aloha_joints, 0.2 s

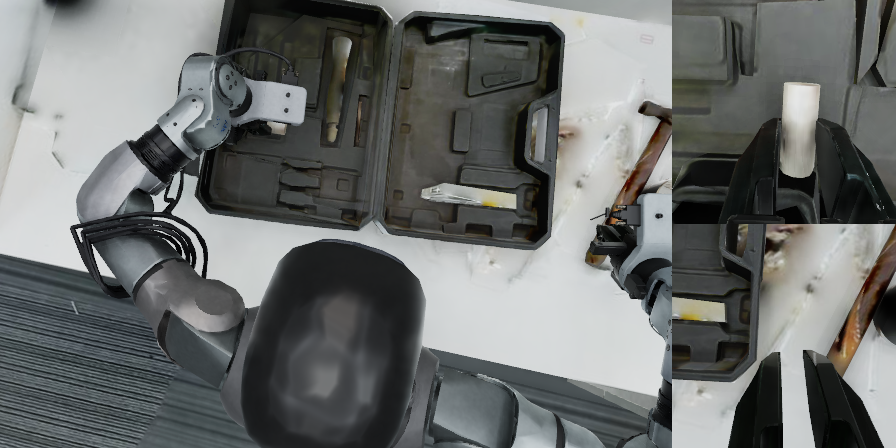R joints 12 -85 -44 -15 82 70 16, 245 -300 149, 54 13 -83, 22 -98 -1, 11. L joints -58 68 -41 -6 -4 43 -78, 285 187 64, 6 -27 -96, -99 -15 -2, 19. Camera 95 22 797, 10 3 -99, 27 -96 -1
[-1.017, 1.189, -0.724, -0.099, -0.070, 0.748, -1.357, 0.23, 0.217, -1.480, -0.762, -0.269, 1.424, 1.226, 0.272, 0.13]

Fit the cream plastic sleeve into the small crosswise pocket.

[-0.982, 1.195, -0.712, -0.091, -0.073, 0.715, -1.335, 0.00, 0.217, -1.480, -0.762, -0.269, 1.424, 1.226, 0.272, 0.12]
